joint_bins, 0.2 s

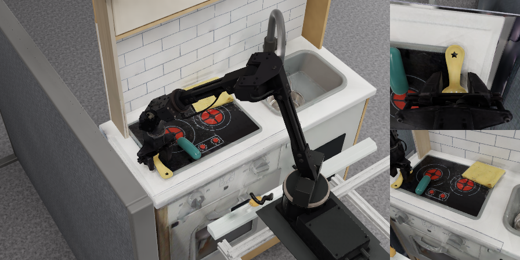R joints 35 21 18 2 49 28, 269 197 93, 3 0 -100, -12 99 0, 35. Camera -501 575 1108, 58 -36 -73, -53 -85 0

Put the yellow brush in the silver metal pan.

128 130 128 128 127 128 131
